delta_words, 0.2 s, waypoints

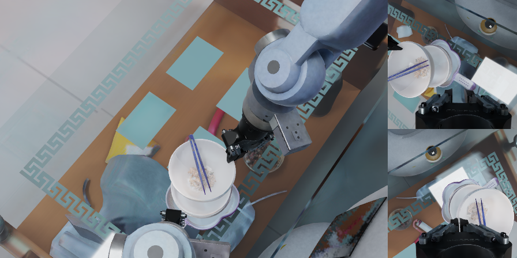R 68 978 346, -23 97 -9, -90 -25 -36, 4. L -33 973 213, 3 94 34, -12 34 -93, 23. Camera 1128, 0 92 39, 100 0 0

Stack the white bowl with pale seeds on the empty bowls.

R left 2 down 1 near 6 ccw 1 close 4 L right 0 open 1
